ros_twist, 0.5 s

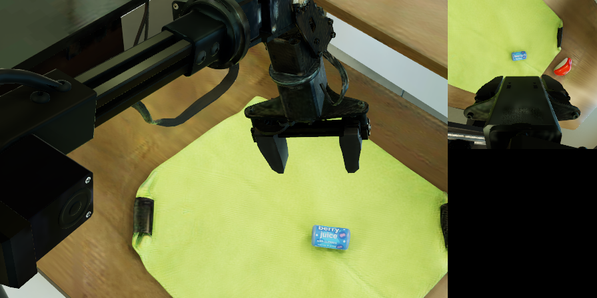R 348 8 145, 10 -26 -96, 54 -80 27, 52. Camera 35 -200 622, 43 44 -79, 72 -70 0

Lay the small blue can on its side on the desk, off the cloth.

twist: {linear: {x: 0.017, y: -0.024, z: -0.043}, angular: {x: 0.18, y: -0.07, z: -0.94}}
gripper: {position: 0.052}
